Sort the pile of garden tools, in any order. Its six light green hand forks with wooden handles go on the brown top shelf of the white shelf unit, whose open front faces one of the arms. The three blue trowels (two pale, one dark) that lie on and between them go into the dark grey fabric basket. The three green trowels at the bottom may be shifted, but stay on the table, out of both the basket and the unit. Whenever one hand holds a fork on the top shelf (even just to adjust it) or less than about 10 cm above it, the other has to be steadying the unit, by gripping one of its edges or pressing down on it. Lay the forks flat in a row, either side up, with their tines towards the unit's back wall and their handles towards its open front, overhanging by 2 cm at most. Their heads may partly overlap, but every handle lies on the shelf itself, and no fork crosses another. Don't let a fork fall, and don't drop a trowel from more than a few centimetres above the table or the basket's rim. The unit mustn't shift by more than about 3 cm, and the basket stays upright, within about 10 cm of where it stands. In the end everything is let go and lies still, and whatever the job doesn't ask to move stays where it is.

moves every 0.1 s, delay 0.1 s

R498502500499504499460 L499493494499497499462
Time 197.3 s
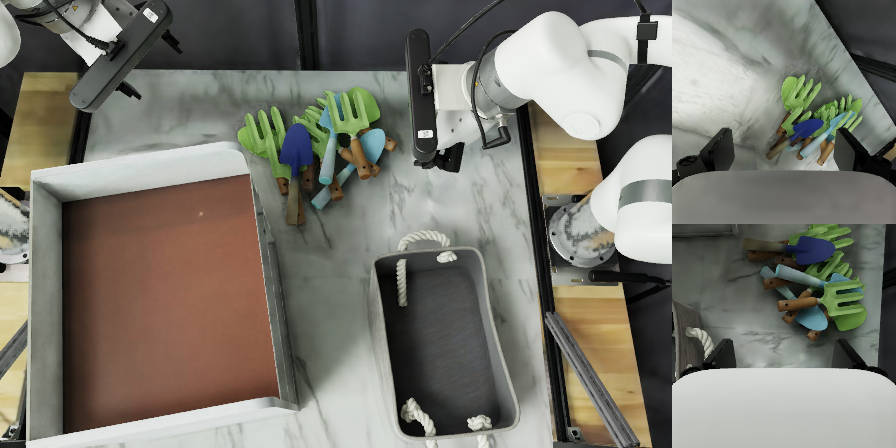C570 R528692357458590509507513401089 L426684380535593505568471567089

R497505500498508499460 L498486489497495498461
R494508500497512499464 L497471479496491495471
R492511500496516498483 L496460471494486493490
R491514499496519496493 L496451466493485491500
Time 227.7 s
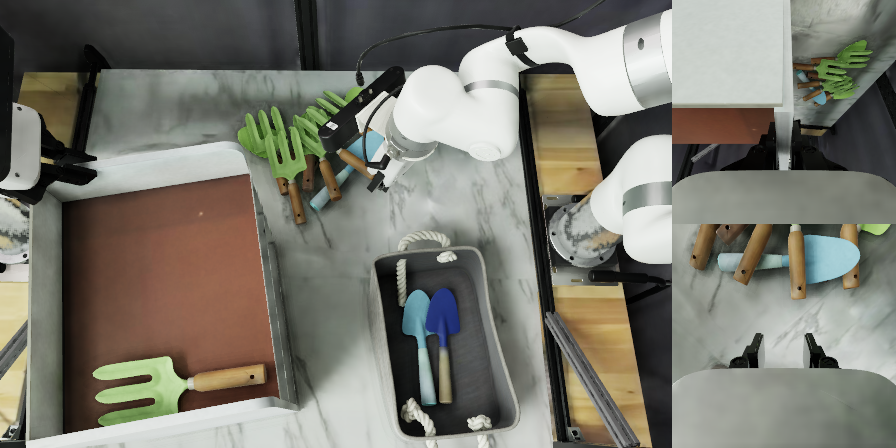C570 R519718353489599508434499424038 L420653323563577511482500598011

R498513517500497500500
R499506507
R500501502
hold
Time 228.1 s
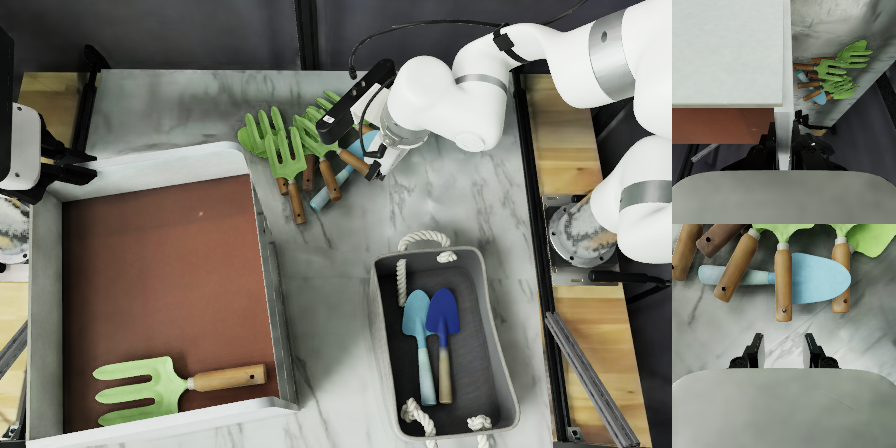C570 R519723360489599508438500422038 L420653323563577511482500598011

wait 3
R494505505
R487509510
R481515516
R476519520
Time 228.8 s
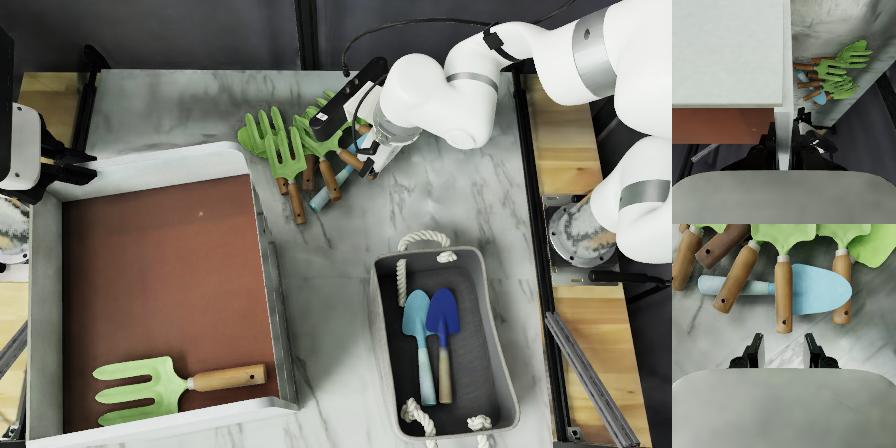C570 R515725363489599508438499421038 L420653323563577511482500598011

R484524514
R492526506
R498522502
R501518501
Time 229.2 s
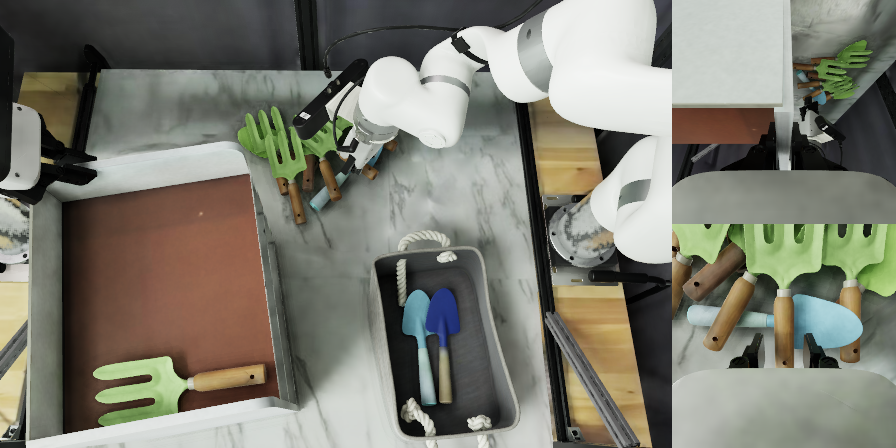C570 R508734367489599508438499422038 L420653323563577511482500598011

R501514500
R501513499
R501507500500500499462
R501502500500500499462
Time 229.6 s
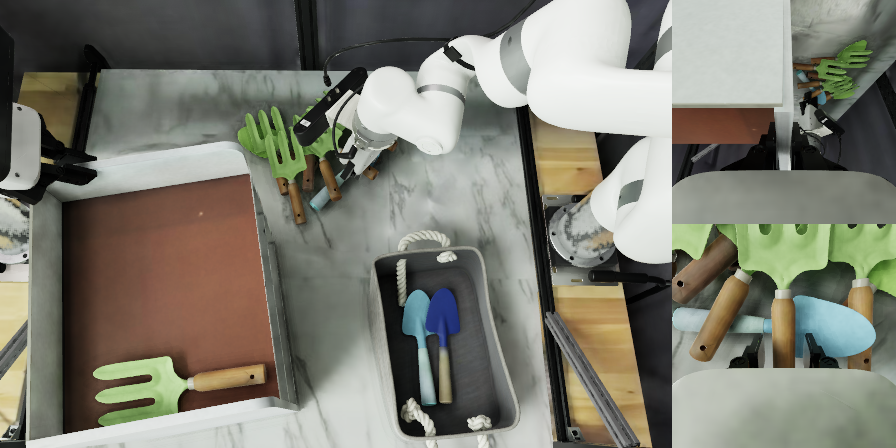C570 R508740367489599508438500422032 L420653323563577511482500598011

R499500500500500500475
R500500500500500500480
R500500500500500500480
R500500500500500500479
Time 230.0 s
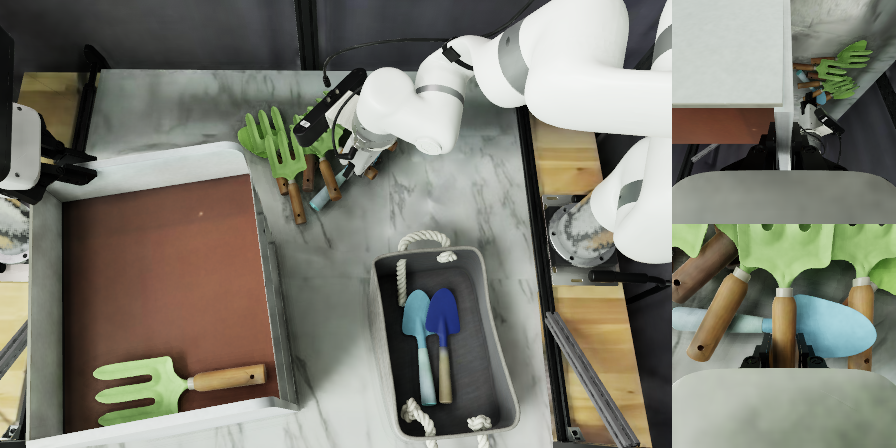C570 R509740368490599508438500422021 L420653323563577511482500598011

R500490500
R500480499
R500470499
R501466498
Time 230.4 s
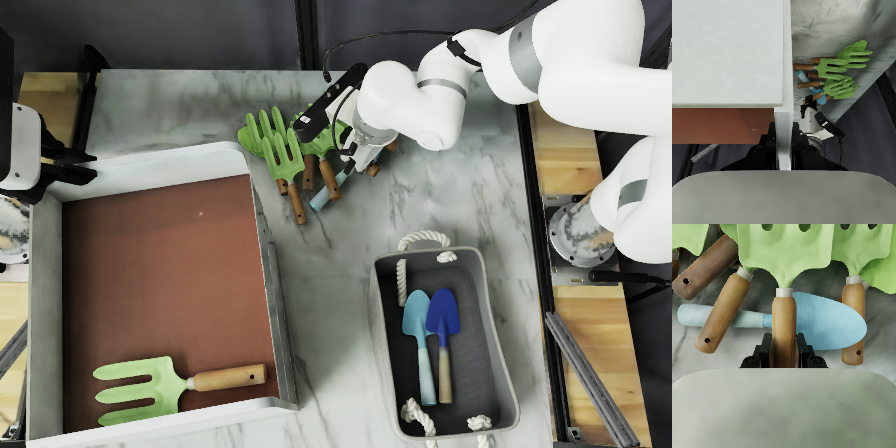C570 R509735367490599508438500422021 L420653323563577511482500598011

R504461495
R507458493
R505467494
R503477496
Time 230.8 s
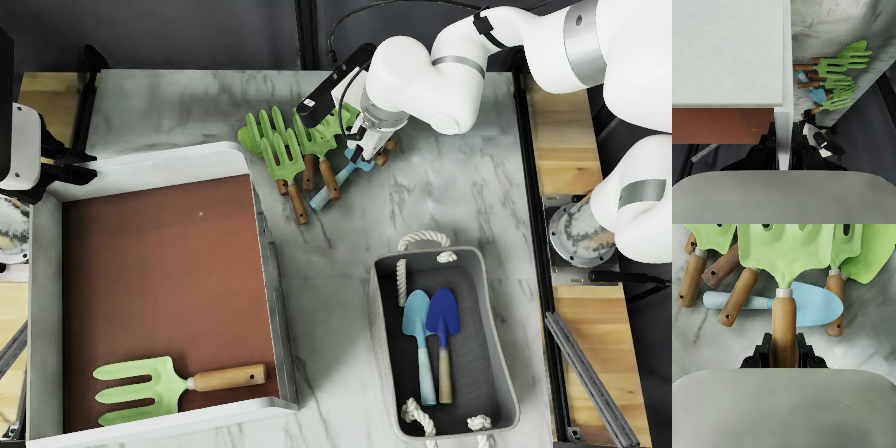C570 R512718365490599508438500422021 L420653323563577511482500598011

R502489498
R500497499
hold
hold
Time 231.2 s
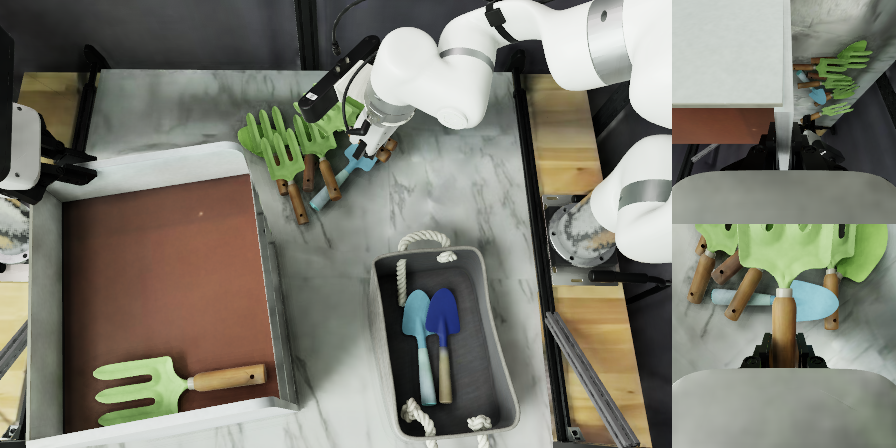C570 R513715364490599508438500422021 L420653323563577511482500598011

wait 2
R497491498500498501490
R495482497500497501490
R489462495501494502490
R485448492501490502490
R479437491501489504490
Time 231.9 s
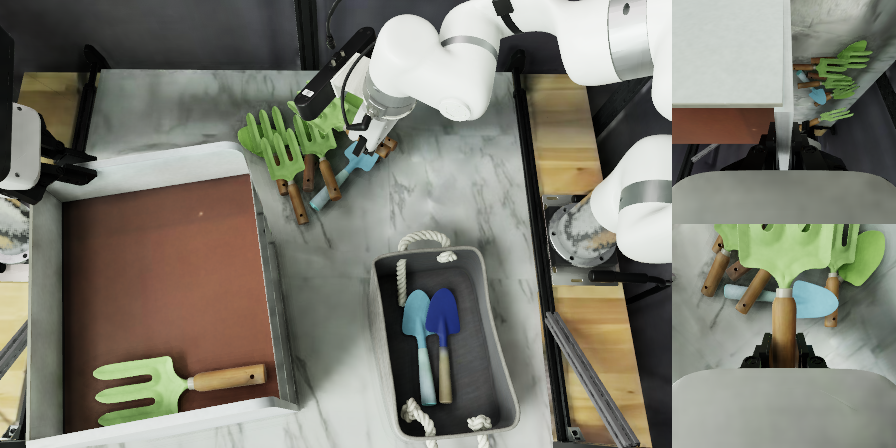C570 R511705362489599507444500417021 L420653323563577511482500598011

R479433490501489504490
R478431490501489504490
R478431490501488504490
R479432490501488503490
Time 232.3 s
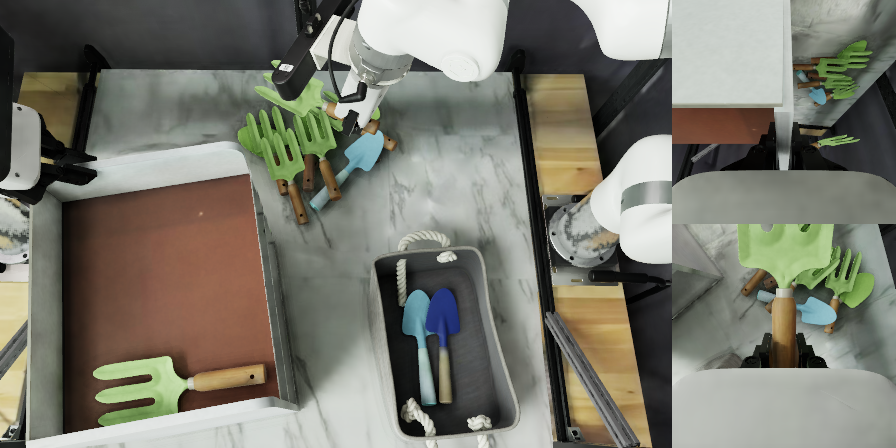C570 R503678357485599506460499408021 L420653323563577511482500598011

R479432489501489503490
R477434483500487504490
R476436478500485504490
R475447465501486504490
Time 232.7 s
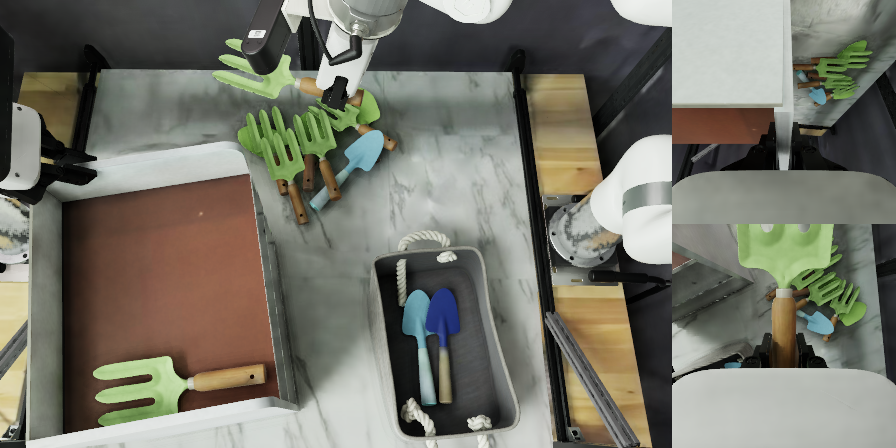C570 R496651351481598502479498402021 L420653323563577511482500598011

R473457453501486504490
R476475445501486503490
R476487440500488503490
R479497437500488502490
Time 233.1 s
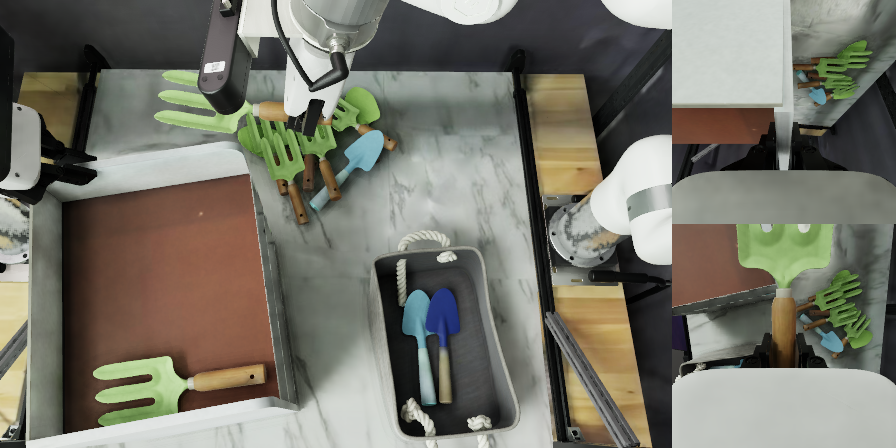C570 R486636330477597499500499400021 L420653323563577511482500598011

R480502437501487502490
R481510439501489502490
R481517440500492501490
R482526445500496500490
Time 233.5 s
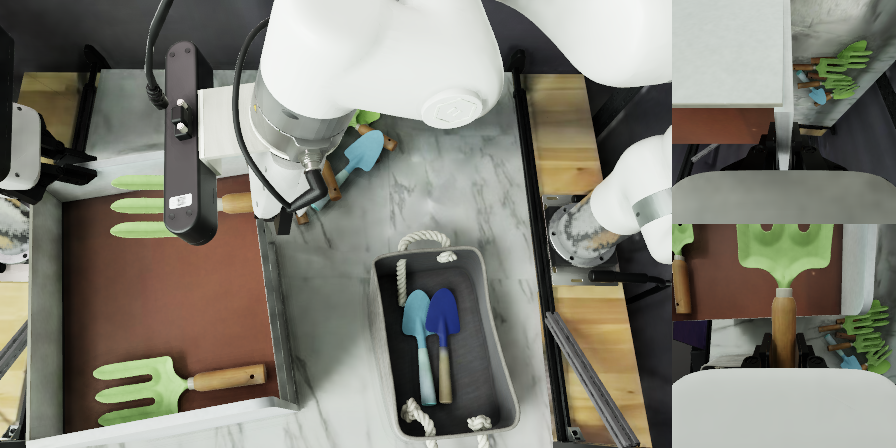C570 R478638303474596496516500401021 L420653323563577511482500598011

R482532449
R484535453
R485535457
R487531471
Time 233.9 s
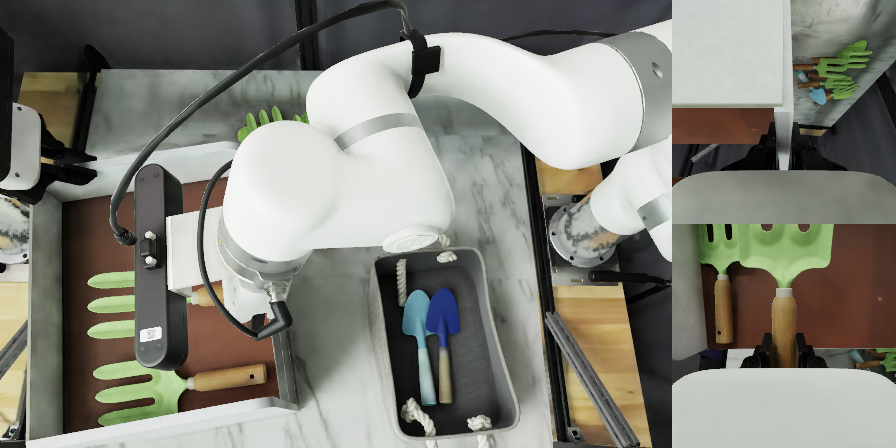C570 R470651281474596495518500402021 L420653323563577511482500598011

R489527484
R491522493
R494520497
R497516500
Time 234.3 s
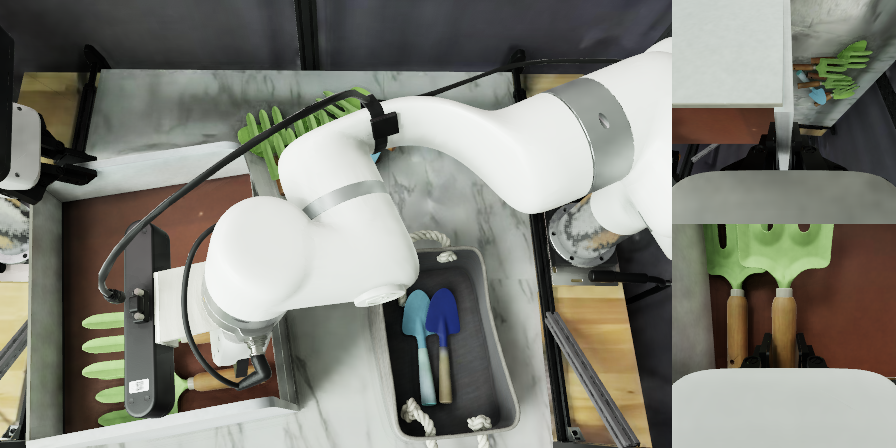C570 R466662275474596495518500402021 L420653323563577511482500598011

R499514501
R500508501500500499514
R501502501500500499511
R500500501500500500509
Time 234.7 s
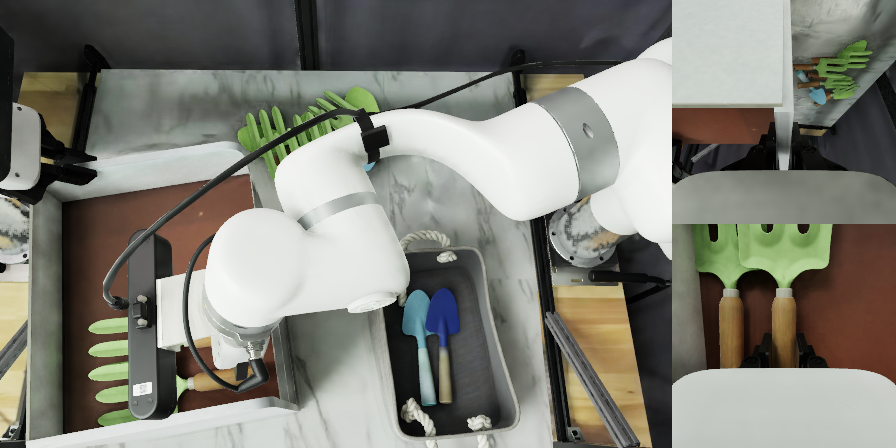C570 R465666275474597495518500402026 L420653323563577511482500598011

hold
hold
hold
hold
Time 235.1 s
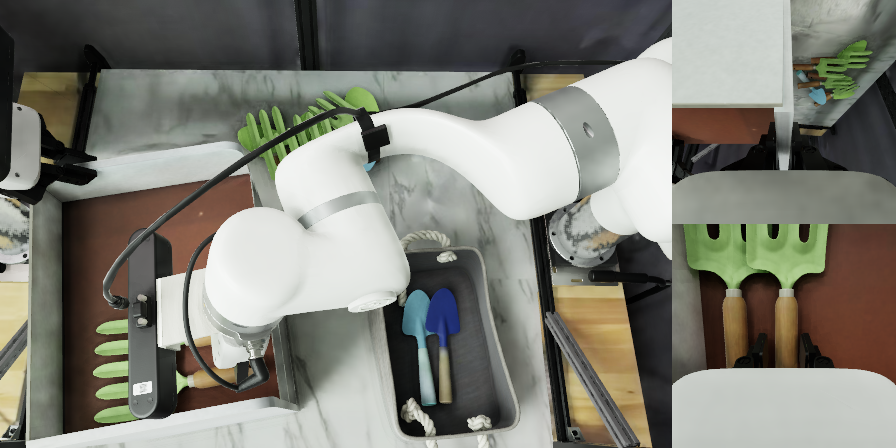C570 R465666275474597495518500402031 L420653323563577511482500598011

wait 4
R501488500
R502476500
R509473509500504501500
R518479518500509501500
R533495532499514499500
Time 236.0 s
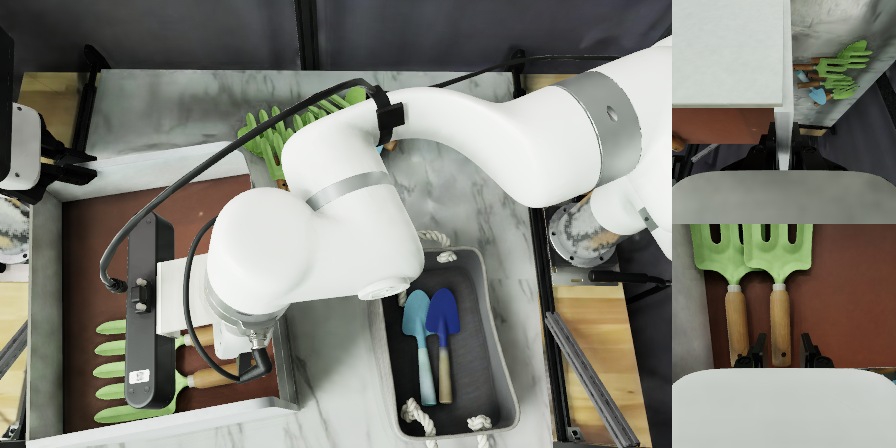C570 R468658278474597497513500401031 L420653323563577511482500598011

R543510542499519498500
R548516547500520498500
R549516546500519498500
R548517546499520498500
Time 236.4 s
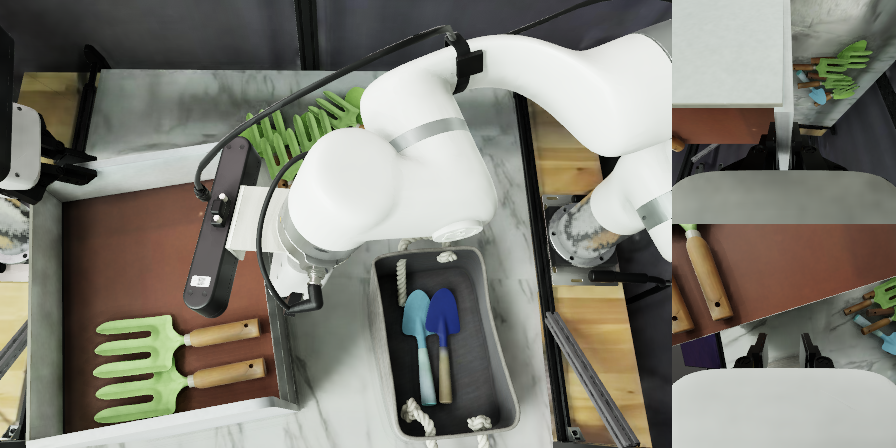C570 R485661295475597502485498401031 L420653323563577511482500598011

R546517546499520498500
R541525547499522498507
R535532546499525498507
R524543544499524497505
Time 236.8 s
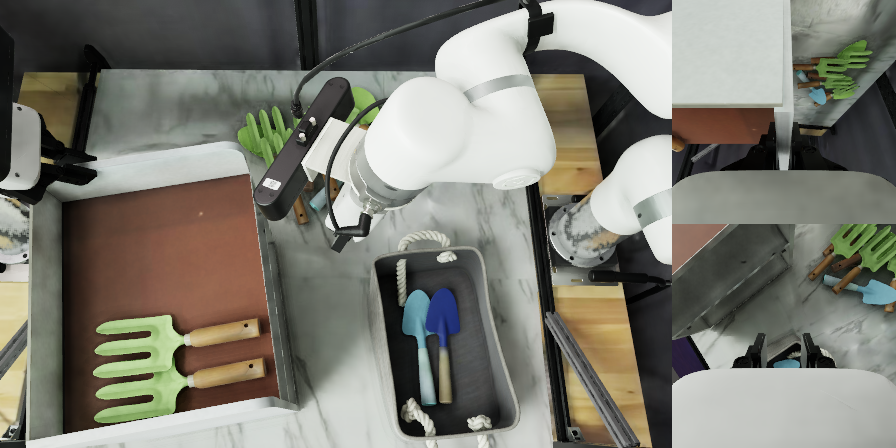C570 R504671318480598509447497415037 L420653323563577511482500598011

R512549541499522497500
R502557536500522496500
R493559531499521497500
R490561528499520497500
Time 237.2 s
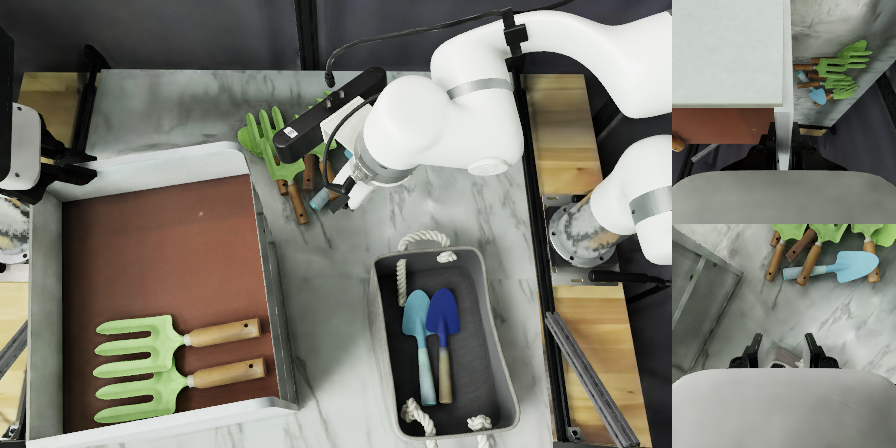C570 R505690332485598513424497435038 L420653323563577511482500598011

R488560528500520497500
R489556525499518497500
R491551523499518497500
R494537517499513498500
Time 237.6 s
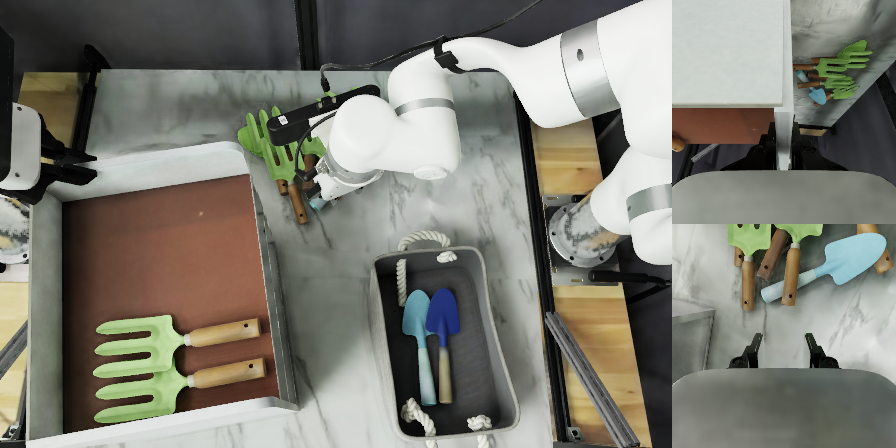C570 R499714343492599515408498460038 L420653323563577511482500598011

R497527512499506498500
R498512506500503499500
R500503502
hold
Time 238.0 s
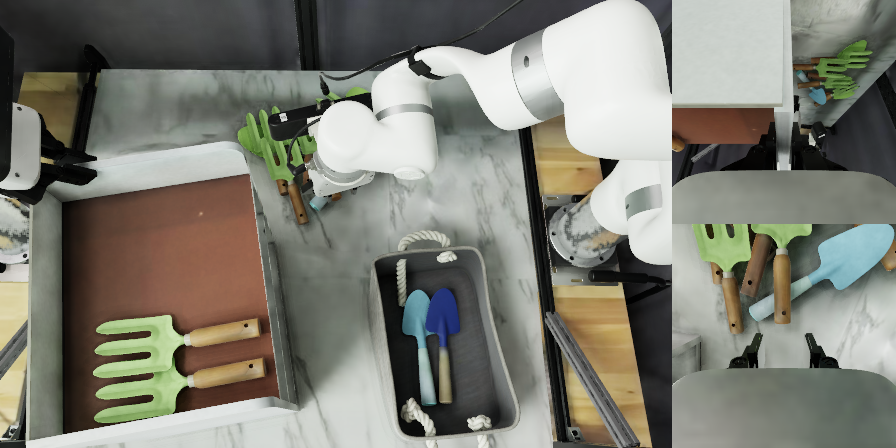C570 R498723347495599515405500469038 L420653323563577511482500598011

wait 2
R497504507
R494509515
R492516524
R490519529
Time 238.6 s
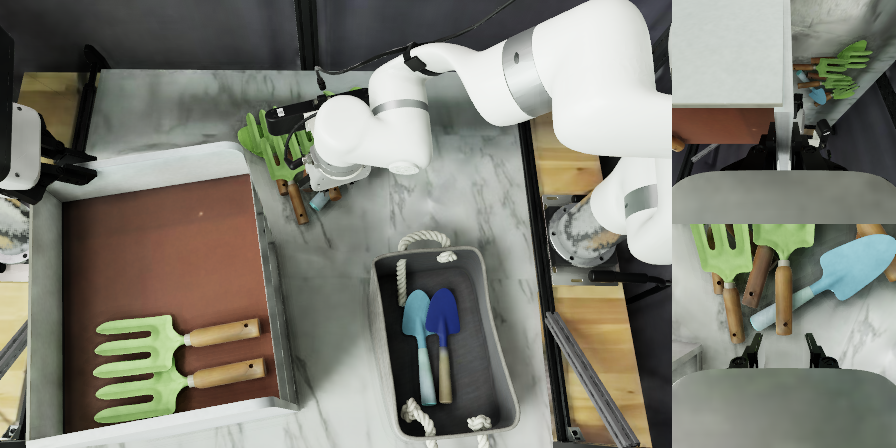C570 R496725352495599515405500469038 L420653323563577511482500598011

R494523520
R497526510
R500522504
R502517501
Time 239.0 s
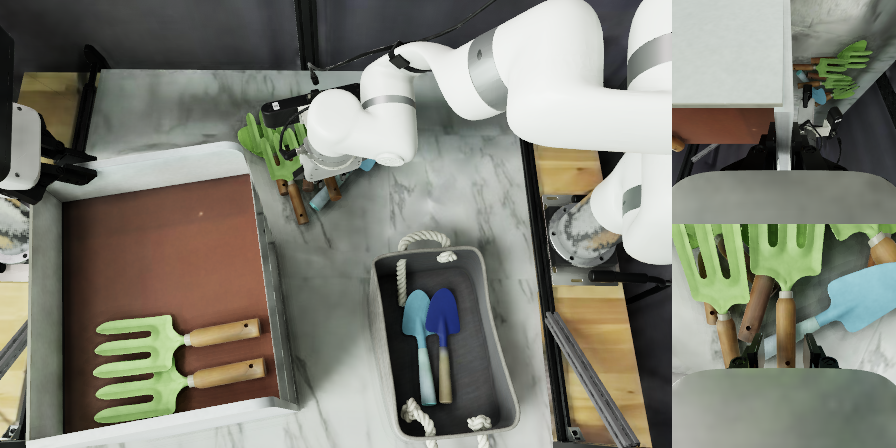C570 R493735359495599515405500469038 L420653323563577511482500598011

R501514500
R501513500
R501507500500500500462
R501502500500500500462
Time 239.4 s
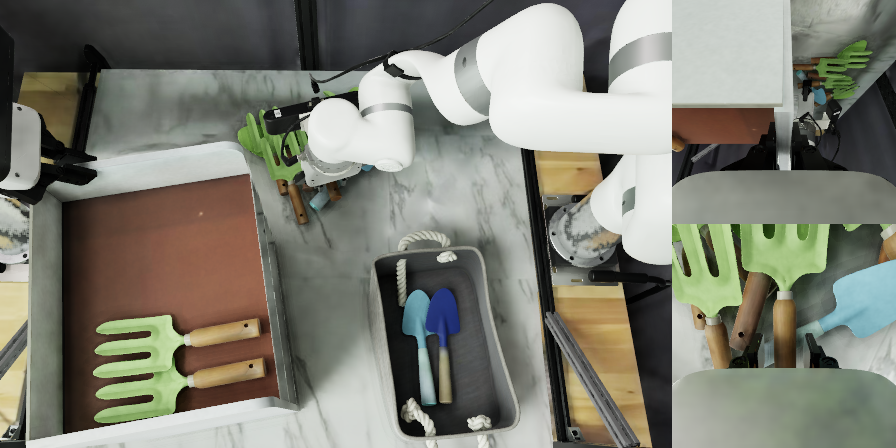C570 R494740359495599515405500469032 L420653323563577511482500598011

R501501500500500500475
R500501500500500500480
R500501500500500500480
R501501500500500500480
R501490499
R501480499
